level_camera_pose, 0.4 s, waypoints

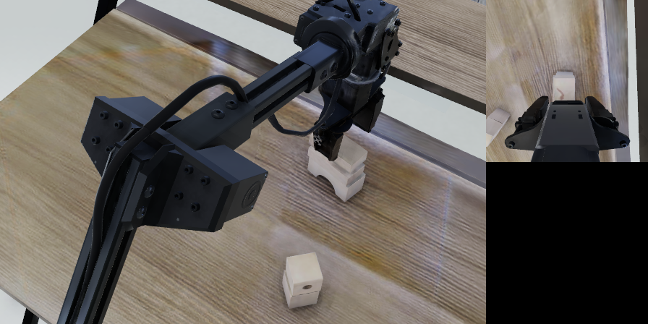R 111 513 422, -1 100 0, 71 1 70, 50. Camera 593, 0 80 60, 100 0 0
R528628356499600500571501570050

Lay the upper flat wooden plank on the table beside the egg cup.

R527632355500600500569500572050
